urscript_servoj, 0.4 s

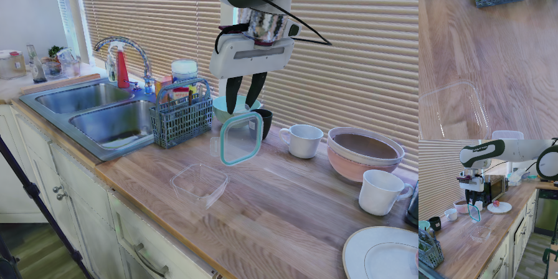R joints -18 16 4 -84 12 100 -46, 636 -109 242, 3 23 -97, 97 -24 -3, 50. Camera 134 -432 465, 68 56 -47, 64 -77 1
servoj([-0.3060, 0.2833, 0.0631, -1.4598, 0.2086, 1.7370, -0.7998])
rq_move(109)

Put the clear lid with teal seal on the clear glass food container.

servoj([-0.2807, 0.0857, 0.0712, -1.7146, -0.0307, 1.7870, -1.0298])
rq_move(113)
